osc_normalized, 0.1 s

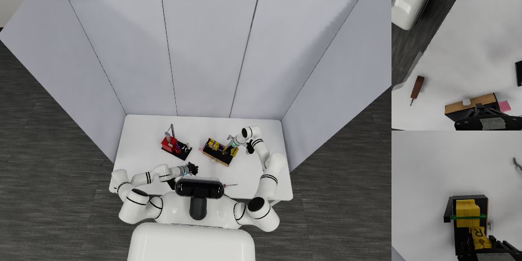R 448 -160 150, 12 25 -96, -89 46 1, 36. L 324 24 112, 42 -49 -77, 76 65 0, 0. Camera -151 -2 1458, 48 3 -88, 7 -100 0

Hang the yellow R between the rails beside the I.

[0.010, 0.012, -0.005, 0.000, 0.000, 0.000, 0.20, 0.000, 0.000, 0.000, 0.000, 0.000, 0.000, 1.00]
